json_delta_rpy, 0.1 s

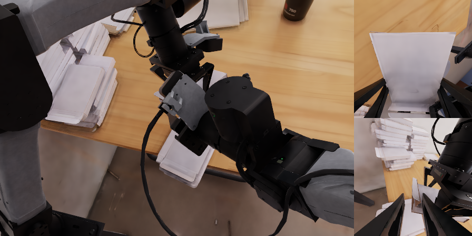R 262 84 150, 49 75 -44, 87 -43 23, 36. L 326 76 114, -26 -34 -91, -50 -75 42, 86. Camera 40 -10 558, 43 19 -88, 23 -97 -10

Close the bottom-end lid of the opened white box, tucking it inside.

{"right": {"position": {"x": -2.3, "y": 1.8, "z": 0.2}, "rotation": {"roll": 0.7, "pitch": 1.1, "yaw": -0.5}, "grip": 0.36}, "left": {"grip": 0.85}}
